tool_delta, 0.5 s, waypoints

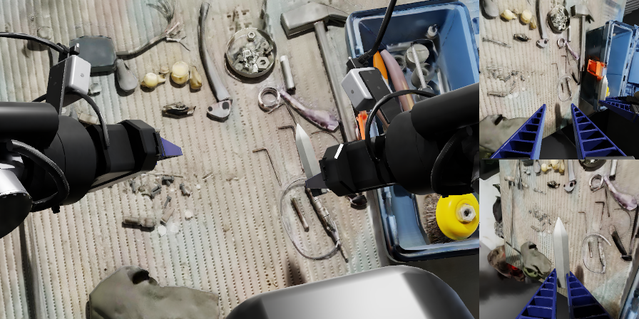R 92 906 154, -58 81 3, 79 56 24, 14. L -88 864 177, 51 82 25, 81 -56 18, 37. Camera 1081, 0 98 20, 100 0 0

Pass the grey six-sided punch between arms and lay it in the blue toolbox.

R473550459475500504486 L503480485507505502501
